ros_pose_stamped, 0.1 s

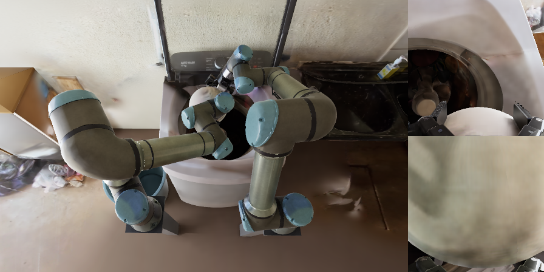R 603 -5 107, 3 39 -92, 33 86 38, 87. L 424 67 105, 25 33 -91, 33 85 40, 88. Camera -132 30 1043, 46 1 -89, 2 -100 -1
right_pose: {position: {x: 0.6035, y: -0.0054, z: 0.1071}, orientation: {x: -0.170, y: -0.965, z: -0.197, w: 0.017}}
right_gripper: {position: 0.0873}
left_pose: {position: {x: 0.4236, y: 0.0667, z: 0.1050}, orientation: {x: 0.191, y: 0.958, z: 0.191, w: 0.092}}
left_gripper: {position: 0.0876}

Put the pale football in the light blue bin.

right_pose: {position: {x: 0.6020, y: 0.0467, z: 0.1226}, orientation: {x: -0.164, y: -0.949, z: -0.269, w: 0.007}}
right_gripper: {position: 0.0871}
left_pose: {position: {x: 0.4281, y: 0.1156, z: 0.1211}, orientation: {x: 0.195, y: 0.941, z: 0.253, w: 0.109}}
